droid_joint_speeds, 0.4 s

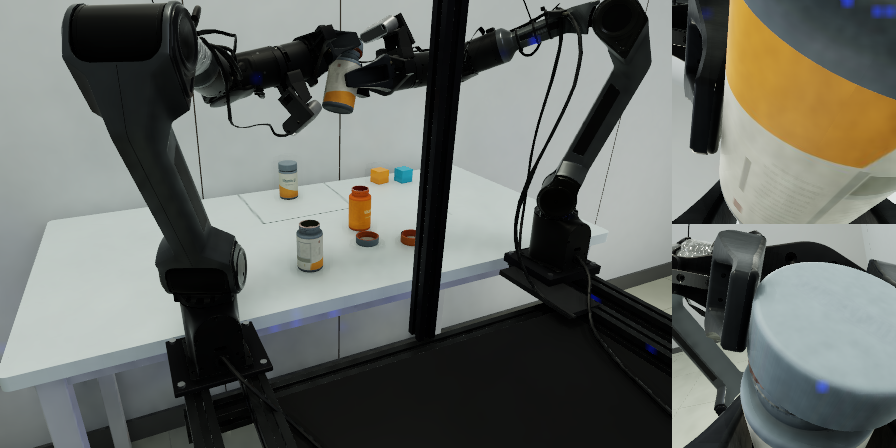R joints 37 74 -49 -82 -57 82, 155 38 356, -7 99 -9, 96 4 -26, 50. L joints -25 63 -41 68 -59 89, 176 29 403, 17 -97 17, 88 7 -48, 50. Camera -546 377 446, 83 -39 -40, -42 -91 0

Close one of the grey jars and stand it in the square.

[0.00, 0.00, 0.00, 0.00, 0.00, 0.00, 0.57, 0.00, -0.04, 0.06, 0.00, 0.00, 0.53, 0.56]
